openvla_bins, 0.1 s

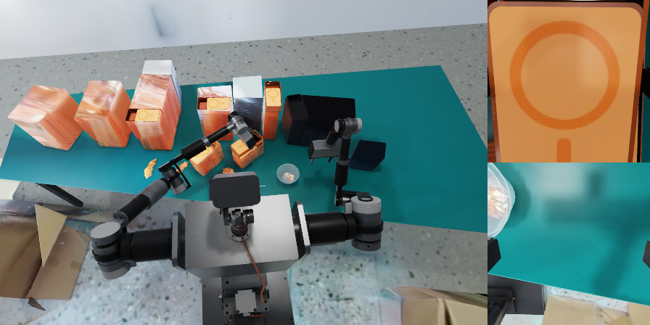R 367 -5 1340, 0 46 89, 100 -9 4, 82. L 14 -106 1469, 20 31 93, 62 70 -36, 82. Camera 1401, -2 -46 -89

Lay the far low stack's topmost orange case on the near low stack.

128 128 128 128 128 128 254 128 128 128 128 129 130 218
